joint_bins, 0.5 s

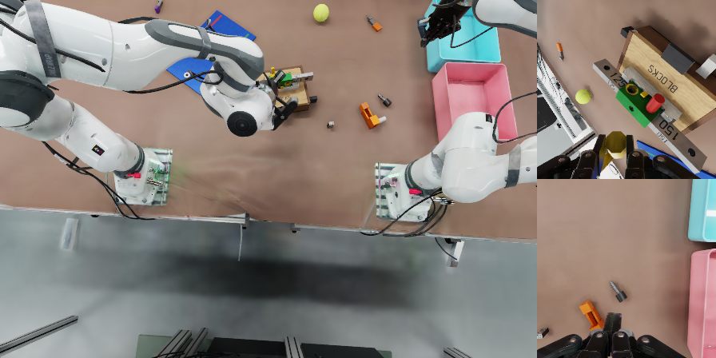R joints 75 -50 -55 -139 -39 102 43, 399 -465 292, -1 0 -100, 0 -100 0, 1. L joints -34 -3 -40 -138 72 138 0, 265 15 238, 73 -21 -64, -44 58 -69, 22. Camera -246 9 1035, 22 1 -98, 6 -100 0

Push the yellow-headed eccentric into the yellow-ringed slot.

127 128 128 128 128 128 128 0 108 178 127 146 190 75 110 1
